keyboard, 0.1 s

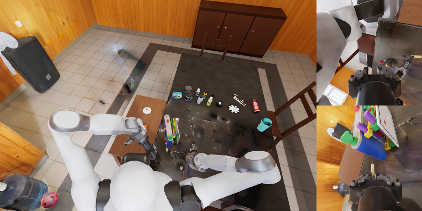R 98 1126 466, -66 61 44, 70 71 7, 11. L 29 982 346, 56 70 -45, 20 42 89, 28. Camera 1162, 2 77 63, 100 -2 0

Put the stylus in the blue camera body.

R> w2 x4
